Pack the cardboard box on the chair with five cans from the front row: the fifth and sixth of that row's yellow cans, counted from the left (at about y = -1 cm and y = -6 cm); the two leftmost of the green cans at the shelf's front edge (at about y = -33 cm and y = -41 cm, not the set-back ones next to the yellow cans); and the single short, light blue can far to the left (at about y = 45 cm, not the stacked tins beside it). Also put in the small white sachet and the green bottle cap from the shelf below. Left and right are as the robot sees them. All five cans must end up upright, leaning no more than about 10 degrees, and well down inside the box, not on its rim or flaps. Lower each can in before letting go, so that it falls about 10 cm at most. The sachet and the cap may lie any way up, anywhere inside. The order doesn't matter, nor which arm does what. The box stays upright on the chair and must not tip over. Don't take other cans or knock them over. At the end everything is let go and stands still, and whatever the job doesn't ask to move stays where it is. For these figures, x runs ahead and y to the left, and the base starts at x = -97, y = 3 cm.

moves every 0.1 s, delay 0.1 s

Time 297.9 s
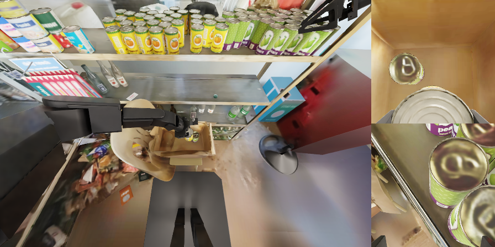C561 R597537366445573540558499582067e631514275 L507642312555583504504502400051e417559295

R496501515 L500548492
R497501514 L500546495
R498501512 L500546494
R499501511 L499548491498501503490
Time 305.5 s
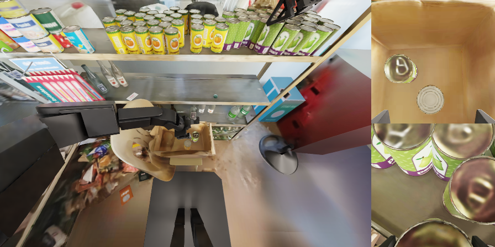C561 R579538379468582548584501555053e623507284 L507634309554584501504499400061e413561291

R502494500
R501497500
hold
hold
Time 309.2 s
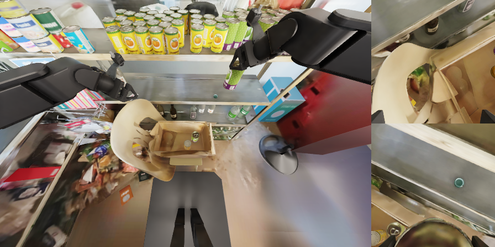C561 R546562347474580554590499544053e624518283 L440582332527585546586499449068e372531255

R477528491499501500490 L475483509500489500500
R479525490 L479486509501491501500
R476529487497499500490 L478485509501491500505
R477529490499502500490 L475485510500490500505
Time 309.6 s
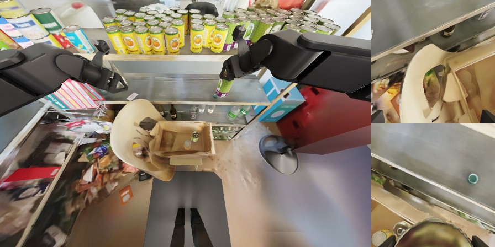C561 R540569345476580555591499542053e619522288 L433575334522584549592500460069e371528252

R479525490 L477487509501492501500
R476528486496498500490 L477486510501491500500
R478529489498501500490 L474486509499489500500
R471534489499501500490 L468479513500487500500
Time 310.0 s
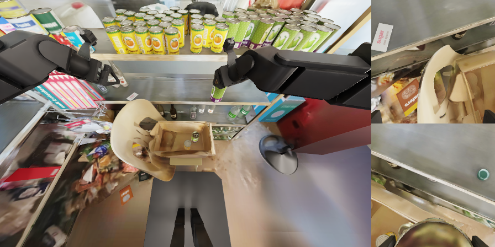C561 R534576343478580556592499538053e613528293 L425569336516584551596500471072e370525250

R469540485497501500490 L468479512501487500500
R471538486497501500490 L470481511501488500500
R473535488498502500490 L471482511500489500500
R474536490498503499490 L471482512500489500500e500501500
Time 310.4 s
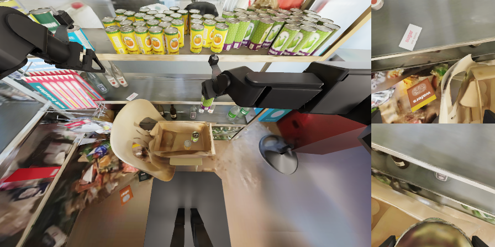C561 R524587339479580557593499536053e603537299 L414560340508584553599500486072e369523249

R473537489497502499490 L471482511501488500500e500501501
R473537488498502500490 L474485512501489500500
R475537489498502500490 L476486511500490501500
R475538487497502499490 L477485513501490500505
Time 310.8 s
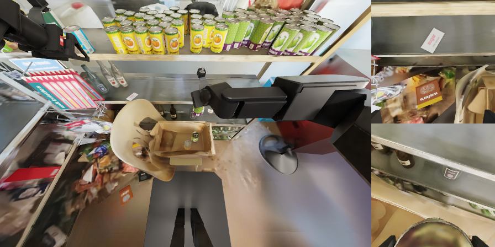C561 R514598336481580557595500532053e592546302 L403553342499585553600500501072e369522249

R474537489498503499490 L481488515501492500505
R474537489499503500490e470537494 L483490517500493500500
R476539488498503499490e472539491 L484490519500493499500
R481543488496503499490 L486492521500494500500
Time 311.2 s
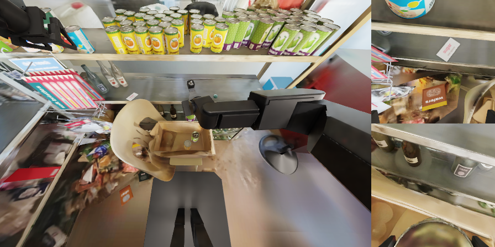C561 R505609333483579559596499529053e581557302 L396546347494584554599500512076e370520251

R482541491498502500490 L488495522499494500500e506492517
R486541493499503500490 L491498522499495500500e507491518
R488542493498503500490 L492499521499496500500
R490542495498502500490 L494502521
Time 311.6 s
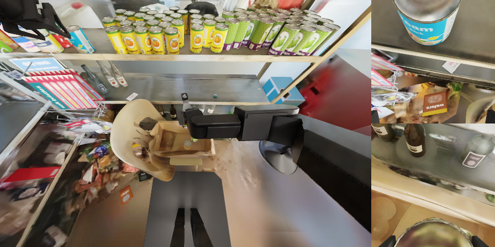C561 R499624330485580558596498527053e574569297 L391542354490584554598499519076e372518257

R493541497 L495503521
R497542498498503500490 L496503520
R498543497498503500490 L497503519499498501500e508493516
R499543497 L498504518e508491516
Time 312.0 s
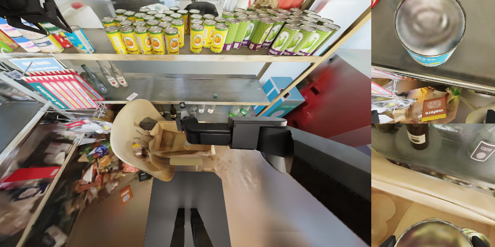C561 R497638330485580558596498527053e571578291 L390541361490584554598499520076e374517262

R500544496 L500504517
R500544496497502500490 L500506516
R500545496497502500490 L501506515
R500545495497502499490 L500504514
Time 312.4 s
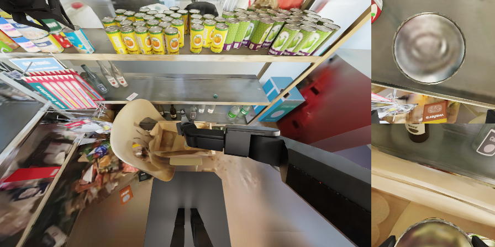C561 R497652330484579559596498528053e568584286 L390541366489584553598500521076e377515267

R501544494497503499490 L500504513
R500531494497503500490e489515486 L500505509
R500527493497502500490 L500505508e505493507
R498525495 L500504508e505491506
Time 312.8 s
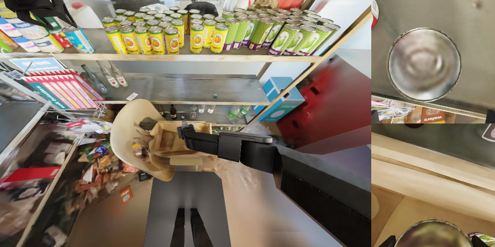C561 R498664330485580558596498527053e564589281 L390541370490584553598499521076e378514270

R498526494 L500504507
R499524493497502500490 L500506507
R499521493497502500490 L502507507
R498517493498502500490 L502506506
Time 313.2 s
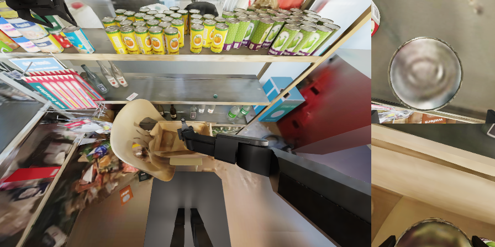C561 R498671331485580559596498528053e561591279 L389540372489584554598500521076e379512271

R497513492 L502505505
R496513490497501501490 L501504504
R496513491497501501490 L501504504
R496514492497502501490 L502504505e504493504
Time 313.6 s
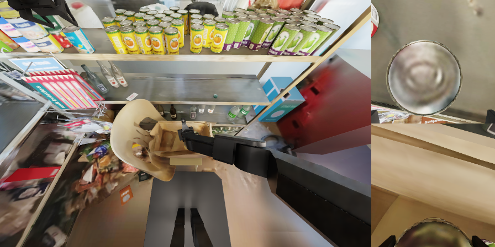C561 R498674331486580559596497527053e560591279 L389541372489584553598499521076e380512271

R496515491498502501490 L502504505e504493505
R496514491 L500503504
R496511490497501501490 L500505503
R497508491497501501490 L501505503
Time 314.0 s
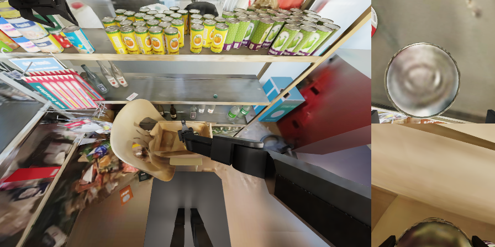C561 R498677331486580559596497527053e558592278 L389540373489584553598499521076e380510272

R496506492497501501490 L502505503
R496506492497501501490 L502505503
R496506492 L501505502
R496504493 L499504501
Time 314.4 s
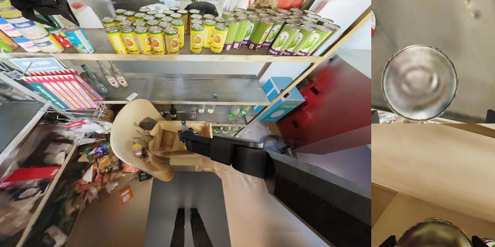C561 R498677330486580558596497527053e558592278 L390541374489584553598499521076e380510272

R497504495 L498503500
R499502498 L500503500
L501503500
L501502500
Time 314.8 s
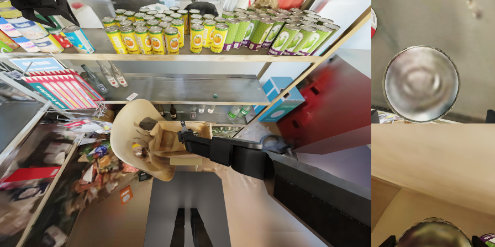C561 R497678329486581557596498526053e557593277 L389541374489584553598500521076e381510273

hold
R500501500500500500514 L497504505
R500501500500500500511 L493506510
R500501500500500500510 L490509512
L489512511
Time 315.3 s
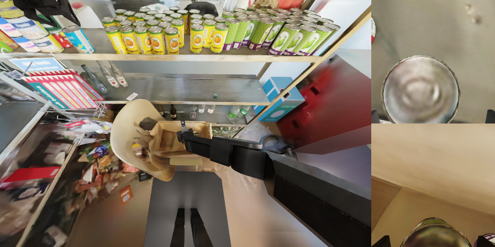C561 R497678329486581557596498526062e557593277 L389541377489584554598500520076e382510274

R500487500 L491515507
R500473500 L494518505
R494461500502498502500 L497518502
R503458507503498500500 L499515501
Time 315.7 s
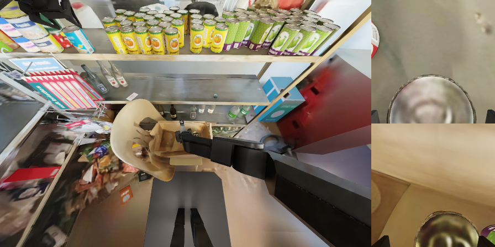C561 R495672327486582555597500524063e559592278 L386545380488583554598500521076e383511276

R503462505503498500500 L500514500
R500461503503497500500 L500511500
R499461501502497500500 L500508499
R501461503503497500500 L500506500
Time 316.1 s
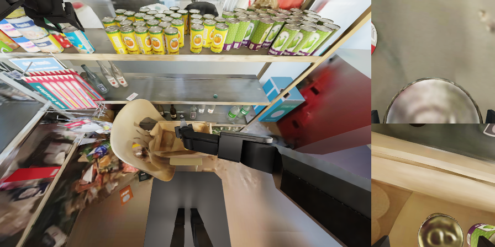C561 R495658328487582555597500523063e565588282 L386547380488583554598501521076e383512277

R502461504503497500500 L500506499
R503462502503497499500 L500506499
R503463502503498499500 L500505499
R502468502503498500500 L501505499
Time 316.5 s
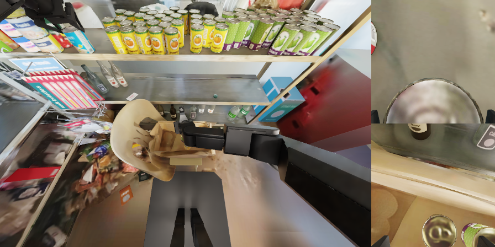C561 R495643328486582556597500524063e568582288 L386547380488584554598501521076e384512277

R502473502502498499500 L500503499
R505485501 L500503500
R505493503503498499500 L500501500500499499460
R507500501 L499501500500499500460
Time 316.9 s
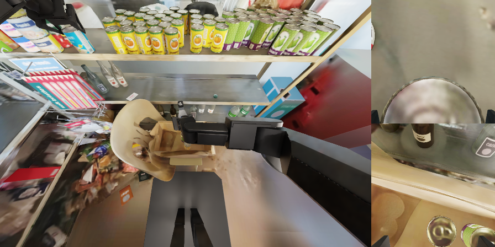C561 R494634328485581556597501525063e569578292 L386548380488584553598500521069e384512277

R508503501 L500501500500500500460
R506503501 L500501500500500500460
R506503501 L500501500500500500460
R506503501 L500501500500500500460
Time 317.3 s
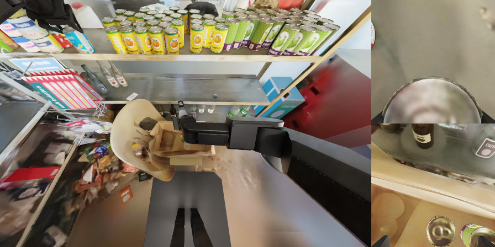C561 R494633328485581556597501525063e569578292 L386548380489584553598500521061e384512277

R505503500 L502494499
R503501500 L503488498
L504484498
L504485499
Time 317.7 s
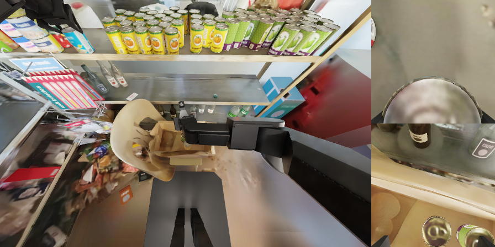C561 R496634328485581557597500525063e570578292 L386548379489585551598500522061e384512277

L504483500
L504480501503501501490
L503477501503501501490
L503476501503501501490
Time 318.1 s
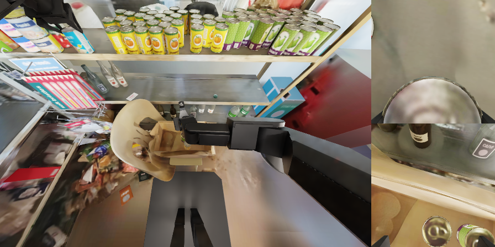C561 R496634328485581557597500526063e570578292 L387547378489586550598500522061e384512277

L503477501504501501490
L504479501504501501490
L503482501503501501490
L501484501503500501490
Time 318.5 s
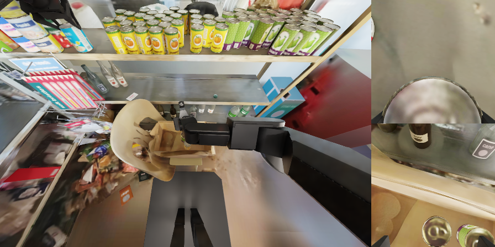C561 R496634328485581557597500526063e570577292 L388545378489586550598500522061e384511277

L500485501503500501490
L501486502503501501490
L501485502503501501490
L500485501503500501490
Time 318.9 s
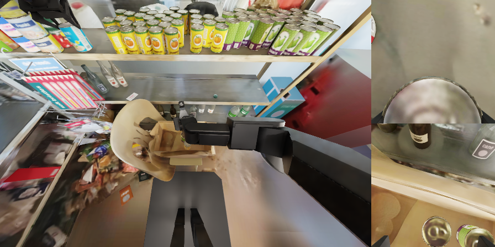C561 R496634328485581557597500526063e570577292 L387544378489586550598500522061e384510277

L501489501
L501495500
hold
hold
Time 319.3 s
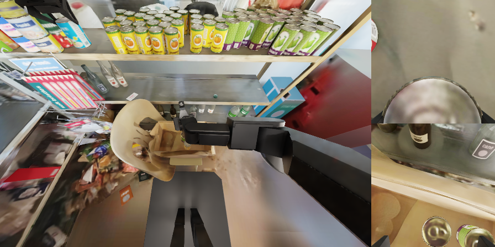C561 R496634328485581557597500526063e570577292 L388541379488585552598500522061e383509276

hold
R500488503500498500500 L503499488501502500490
R499475506500496500500 L507500475500503500490
R498464510502494501500 L507502464500504499490
R497465508501494501500 L509504463500504499490
R497469504500494500500 L512507462499505499490
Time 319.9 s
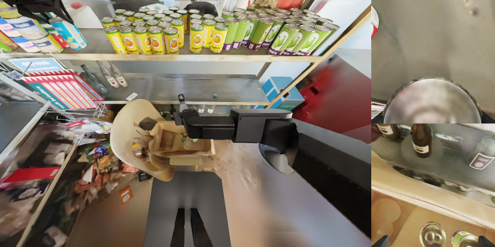C561 R496623332483580558595499530063e572570297 L390538369489583554598500519061e378509269

R496469503500494501500 L515510463498506500490
R496469504499494501500 L516511464499505500490
R498470504499495501500 L516512465499504499490
R498469506500495501500 L521519469498504499490
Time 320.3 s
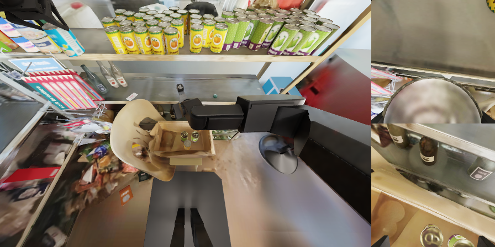C561 R495611334478580556593499538063e575560302 L394539356492583555599500514061e373510258

R497470504500494501500 L524525475498504500490
R498470505500495501500 L528531482498504500490
R498470505499496501500 L528534486498503499490
R497470506500496501500 L527537488497502499490
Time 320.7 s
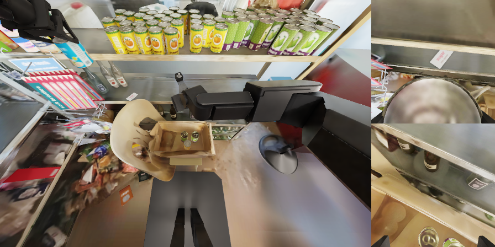C561 R495599336475580554589498545063e577550306 L403545349493582556599500511061e371512254

R497468507500496502500 L528537488496502500490
R498470506499496502500e508486502 L530537489497503500490
R498470507500496502500e508487502 L533536490498504500490
R497470508501497502500 L531537489497503500490
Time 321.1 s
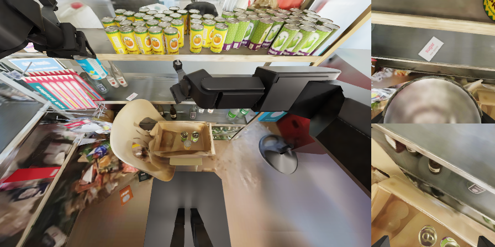C561 R494589338471581552586498551063e579542308 L412555345494583556599500511061e372515257

R498469508501497502500 L530536489497502500490
R497470507500496502500 L531536489497502500490
R499473506500496502500 L531536489497503500490
R498473506500497502500 L530536488497503500490
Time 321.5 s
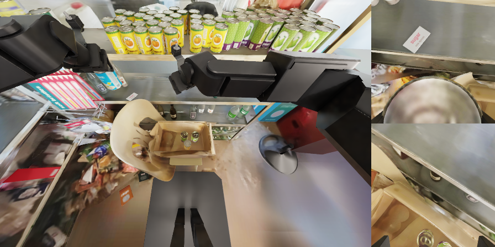C561 R493578340468580551583498556063e582536309 L422565342494583556599500511061e375520263

R498474506499497502500 L529536488497503500490
R497474506500497502500 L530536488497503500490
R499474507500498502500 L529536488497502500490
R500476507499498501500 L530536487497502499490
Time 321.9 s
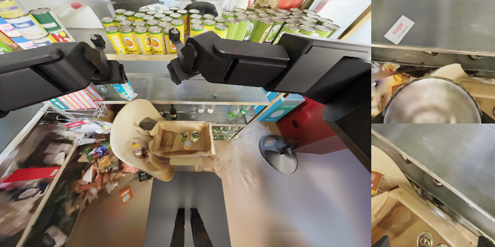C561 R493568341464579549579498561063e583530309 L432575340494583556600501509061e379526270

R500476509500498501500 L530536487498503499490
R500476510500498502500 L529536486497503500490
R500477509499499502500 L529536486497502500490
R501478510499499502500 L529535487497502500490e519534513
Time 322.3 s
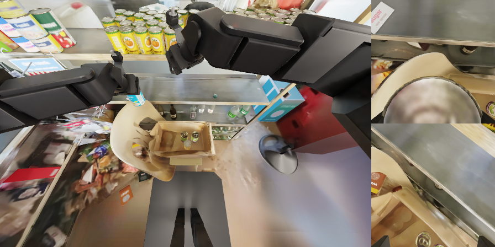C561 R492560343462579547576498565063e585524309 L442586337495583556600500508061e384535276

R500478510500498502500 L530536486497502499490e520535511
R501480511 L529537486496501498490
R501481512499500501500 L527535487497501500490
R499482512499499501500 L526536488
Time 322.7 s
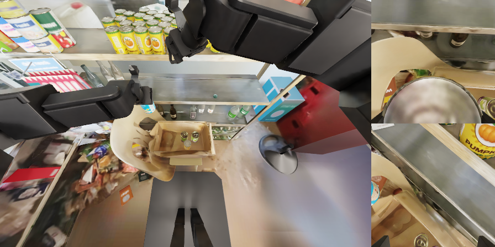C561 R492552345460579546574498568063e586520309 L453595334497583556600500506061e392545281

R499482514499499502500 L526539486496501500490
R499484514 L525538487496501500490
R499485516499500502500 L523537488
R498487515 L522538489e523538497
